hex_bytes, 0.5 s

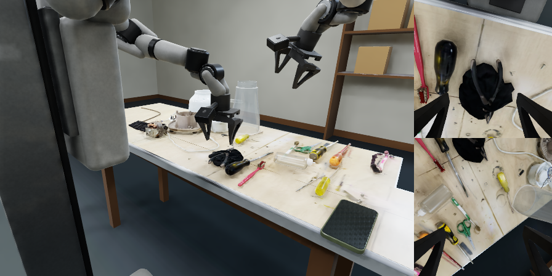R 235 65 718, -26 91 33, -35 -41 85, 89. L 38 243 677, -1 100 -1, -87 0 49, 76. Camera 337, 0 34 94, 100 0 0

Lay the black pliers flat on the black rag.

8008008008008008000007EC7F65928087F77F8002
